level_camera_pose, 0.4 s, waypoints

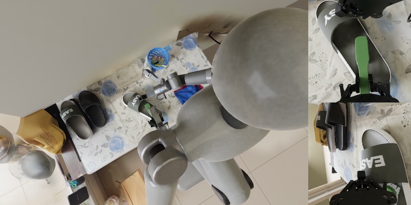R -93 1060 242, -79 56 -26, 46 82 34, 0. L 0 1112 141, -29 80 53, 88 0 48, 19. Camera 1158, 0 98 21, 100 0 0
R477765310421556474546582534000 L500778285471580553588500548019

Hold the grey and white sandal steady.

R479768311423558474549580535000 L500779285471580553588500548036
